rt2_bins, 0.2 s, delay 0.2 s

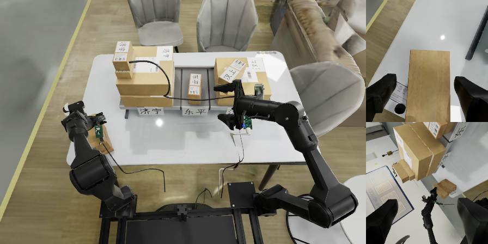R 250 -75 405, 51 71 -49, -56 -15 -81, 83. L 316 466 159, 45 19 -87, 39 -92 0, 83. Camera -136 49 954, 50 0 -87, -1 -100 -1

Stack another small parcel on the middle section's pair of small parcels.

0 129 132 128 127 128 130 0 128 128 128 128 128 129 11
